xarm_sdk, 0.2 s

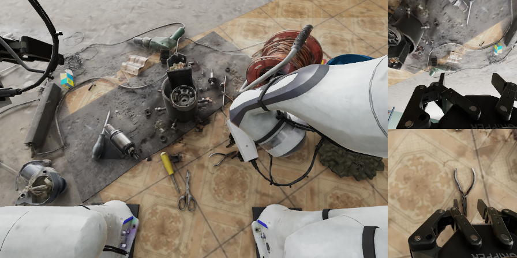R 255 -138 31, -15 38 -91, 93 37 0, 42. L 350 339 403, 50 -2 -86, 1 100 -2, 88. Camera 67 -5 705, 38 2 -92, 2 -100 -1
right.set_servo_cartesian([255.4, -138.4, 31.3, -179.9, -24.0, 111.7])
right.set_gripper_position(400)
left.set_servo_cartesian([349.9, 339.3, 403.1, -178.9, 30.2, -179.8])
left.set_gripper_position(850)

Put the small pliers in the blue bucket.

right.set_servo_cartesian([256.4, -135.3, 23.5, -179.9, -24.0, 112.0])
right.set_gripper_position(404)
